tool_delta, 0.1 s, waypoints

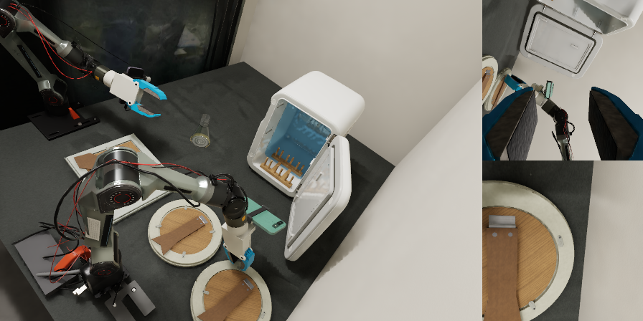R 222 810 388, 31 94 -10, 73 -31 -61, 25. L -118 636 824, 90 1 -44, 20 -91 37, 49. Camera 863, 19 69 70, 96 -27 0

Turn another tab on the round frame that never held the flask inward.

R511509498495502491499 L499499500500500500501
